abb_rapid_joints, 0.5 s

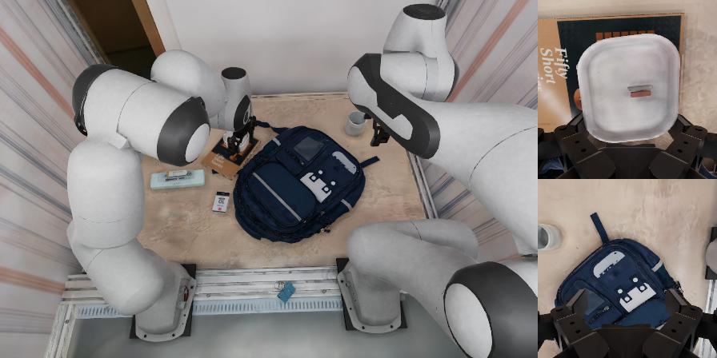R joints 1 -42 0 -153 0 112 46, 327 -300 312, 0 0 -100, -100 0 0, 85. L joints -47 26 20 -126 -17 148 -114, 493 70 46, -2 1 -100, 82 -58 -2, 79. Camera -163 -24 951, 48 1 -88, -3 -100 -2
T_ROB_R: MoveAbsJ [0.8,-41.6,0.2,-153.4,0.2,111.7,46.0], vmax, fine, tool0;
T_ROB_R: g_MoveTo 84.9;
T_ROB_L: MoveAbsJ [-47.1,25.5,20.5,-125.9,-16.8,147.6,-113.8], vmax, fine, tool0;
T_ROB_L: g_MoveTo 79.2;

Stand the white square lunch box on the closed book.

T_ROB_L: MoveAbsJ [-46.0,27.4,19.6,-124.5,-16.9,149.1,-113.0], vmax, fine, tool0;
T_ROB_L: g_MoveTo 39.7;
